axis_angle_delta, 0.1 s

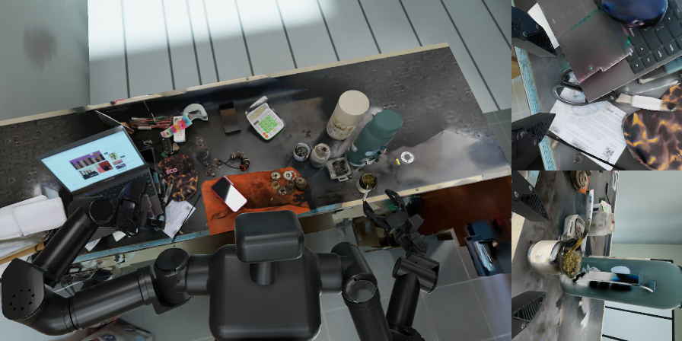R 293 -442 52, 88 40 -26, 42 -91 1, 95. L 175 423 49, 0 1 -100, -11 -99 -1, 82. Camera 8 15 1186, 32 0 -95, -1 -100 -1

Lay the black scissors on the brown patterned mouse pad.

right gripper: 9.5
left position: -0.3 -0.1 -0.1; rotation: -0.07 0.96 0.26 0.4; gripper: 8.2
